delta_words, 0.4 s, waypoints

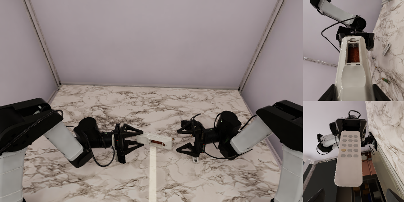R 125 525 386, -97 0 -23, 6 97 -25, 83. L -20 525 394, 100 -5 5, 6 96 -27, 51. Camera 663, 3 65 76, 100 -4 0

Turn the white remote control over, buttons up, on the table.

R left 54 up 16 near 15 tipnear 1 cw 2 tipright 3 open 1 L up 1 tipaway 0 close 23
